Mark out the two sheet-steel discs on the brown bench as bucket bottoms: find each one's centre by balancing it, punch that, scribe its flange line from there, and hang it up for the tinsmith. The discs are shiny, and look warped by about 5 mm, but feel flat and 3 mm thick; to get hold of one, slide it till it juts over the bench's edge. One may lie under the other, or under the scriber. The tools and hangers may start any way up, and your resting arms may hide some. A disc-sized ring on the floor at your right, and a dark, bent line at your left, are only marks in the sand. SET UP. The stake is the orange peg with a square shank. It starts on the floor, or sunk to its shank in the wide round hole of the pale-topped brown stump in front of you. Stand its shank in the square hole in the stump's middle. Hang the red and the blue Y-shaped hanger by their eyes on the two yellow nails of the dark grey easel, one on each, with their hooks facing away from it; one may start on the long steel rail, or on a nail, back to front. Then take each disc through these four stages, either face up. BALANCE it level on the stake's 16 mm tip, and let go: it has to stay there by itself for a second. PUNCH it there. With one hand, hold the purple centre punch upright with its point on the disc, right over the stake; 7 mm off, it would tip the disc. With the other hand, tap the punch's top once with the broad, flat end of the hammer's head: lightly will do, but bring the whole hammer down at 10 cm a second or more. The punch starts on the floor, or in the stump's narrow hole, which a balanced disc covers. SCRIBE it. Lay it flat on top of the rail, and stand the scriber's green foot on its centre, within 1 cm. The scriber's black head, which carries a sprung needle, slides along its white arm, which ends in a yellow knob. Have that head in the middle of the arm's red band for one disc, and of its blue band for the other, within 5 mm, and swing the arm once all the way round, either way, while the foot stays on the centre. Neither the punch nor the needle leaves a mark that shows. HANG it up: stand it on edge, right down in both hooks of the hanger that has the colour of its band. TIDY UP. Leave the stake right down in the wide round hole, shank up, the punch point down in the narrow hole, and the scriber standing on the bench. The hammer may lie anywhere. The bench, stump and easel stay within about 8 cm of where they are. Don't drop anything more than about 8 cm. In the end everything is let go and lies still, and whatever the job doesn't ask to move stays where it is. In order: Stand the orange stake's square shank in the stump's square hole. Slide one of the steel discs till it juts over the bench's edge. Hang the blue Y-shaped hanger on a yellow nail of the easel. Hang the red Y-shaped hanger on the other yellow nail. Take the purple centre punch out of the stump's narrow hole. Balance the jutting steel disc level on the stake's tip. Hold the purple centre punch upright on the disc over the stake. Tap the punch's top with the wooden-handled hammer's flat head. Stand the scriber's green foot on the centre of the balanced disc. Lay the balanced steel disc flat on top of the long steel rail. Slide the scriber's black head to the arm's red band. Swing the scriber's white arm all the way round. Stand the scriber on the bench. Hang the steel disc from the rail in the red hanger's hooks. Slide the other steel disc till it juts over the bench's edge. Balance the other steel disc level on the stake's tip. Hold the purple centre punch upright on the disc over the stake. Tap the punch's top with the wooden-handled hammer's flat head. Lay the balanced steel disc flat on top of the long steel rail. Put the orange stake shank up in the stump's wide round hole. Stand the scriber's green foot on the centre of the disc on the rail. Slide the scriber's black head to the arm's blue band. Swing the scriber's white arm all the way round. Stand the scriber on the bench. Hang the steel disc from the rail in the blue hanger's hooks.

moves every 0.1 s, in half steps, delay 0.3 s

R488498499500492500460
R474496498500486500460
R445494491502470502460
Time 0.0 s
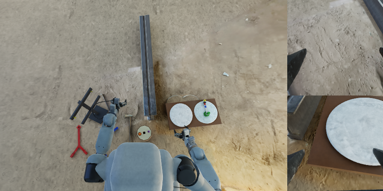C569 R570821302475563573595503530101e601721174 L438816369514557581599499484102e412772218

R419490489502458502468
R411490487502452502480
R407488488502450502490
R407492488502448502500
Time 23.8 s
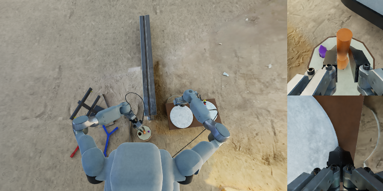C569 R577835355494600506479493598000e610728271 L495828289555563445429500430016e388736286

R505522458
R506522460e509500481
R506518460
R506514462
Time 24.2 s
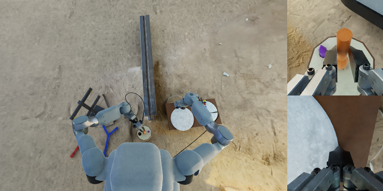C569 R578835351494600506479493597000e612727267 L495828289555563445429500430016e388736286

R506512462
R506510464
R506510468
R504510474
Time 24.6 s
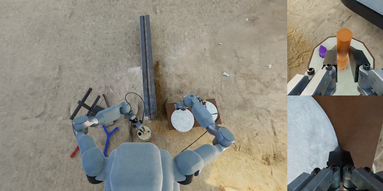C569 R579836347494600506479493597000e614726264 L495828289555563445429500430016e388736286

R503508482
R501506486
R501506486
R501508488
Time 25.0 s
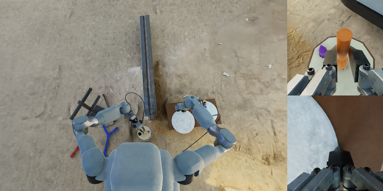C569 R579836344494600506479493597000e615726263 L495828289555563445429500430016e388736286

R500500500500500500500
hold
hold
hold
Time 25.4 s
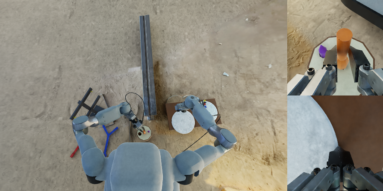C569 R579836344495600505479494598000e615726262 L495828289555563445429500430016e388736286

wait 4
L500500500500500500519
L500500500500500500519
L502498500500500500516
L502498500500500500505
hold
hold
hold
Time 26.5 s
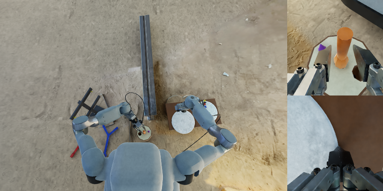C569 R579836344495600505479494598000e615726262 L494828289554563445429500429033e388736286

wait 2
L494490506
L487482515
L461464524504502502500
L444450530508504502500
L418444499522514507517
L400444466535524510517
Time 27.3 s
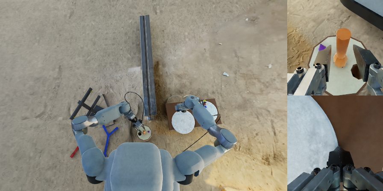C569 R579836344495600505479494598000e615726262 L491824291554564445428500430033e384733285

L396440436539530510512
L395440428539530512500
L399452426539530512500
L401462428539530510500
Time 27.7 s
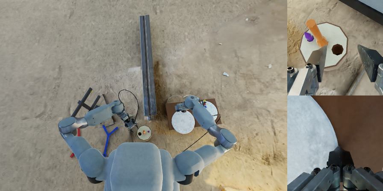C569 R579836344495600505479494598000e615726262 L471815289542578454420508441049e370720277

L405484430535528510500
L408500432535526510500
L416524431531524510500
L419538429527522508500
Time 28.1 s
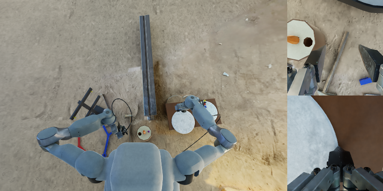C569 R579836344495600505479494598000e615726262 L451809279527591470410513459049e357708261

L430554434523520509500
L432566436519518509500
L436574440516516507500
L430580440517514509500
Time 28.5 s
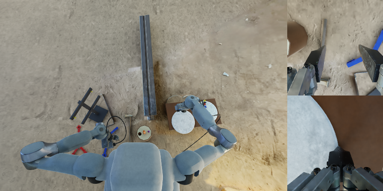C569 R579836344495600505479494598000e615726262 L430816269515599493403513481049e350696240

L424588441519514509500
L422592439519516509500
L414596435519516513500
L416598437521518513500
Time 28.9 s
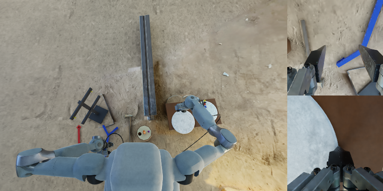C569 R579836344495600505479494598000e615726262 L419831262511599509401511496049e349693235

L428584440517516509500
L437572448513512509500
L456548465508508505500
L470532474504506504500e504522496
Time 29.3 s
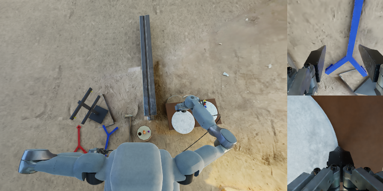C569 R579836344495600505479494598000e615726262 L404848253506597525400504508049e350698237

L483514487
L496506494
hold
hold
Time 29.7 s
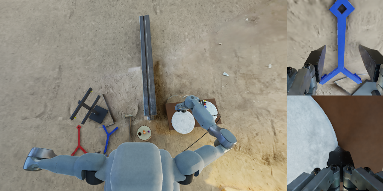C569 R579836344495600505479494598000e615726262 L398855248504596529401501513049e351703238

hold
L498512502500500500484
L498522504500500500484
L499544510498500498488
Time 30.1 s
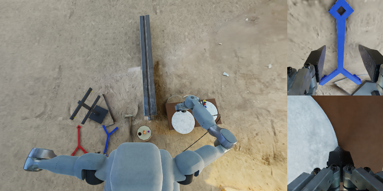C569 R579836344495600505479494598000e615726262 L398855248504596529401501513049e351705238

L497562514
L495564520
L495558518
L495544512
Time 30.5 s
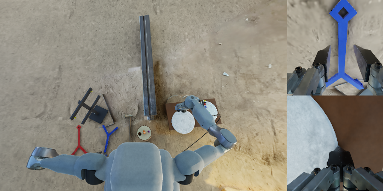C569 R579836344495600505479494598000e615726262 L399861249506596528401502513034e352709239

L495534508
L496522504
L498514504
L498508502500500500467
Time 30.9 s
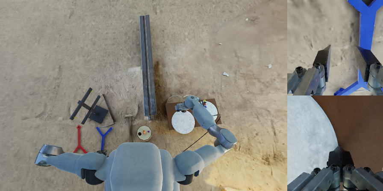C569 R579836344495600505479494598000e615726262 L398871252506596528401502513034e355718243

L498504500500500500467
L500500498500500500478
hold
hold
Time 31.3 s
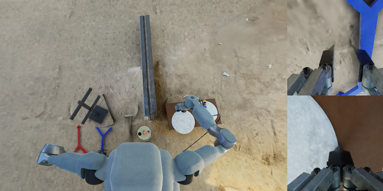C569 R579836344495600505479494598000e615726262 L398874253505596528401502513003e356720243

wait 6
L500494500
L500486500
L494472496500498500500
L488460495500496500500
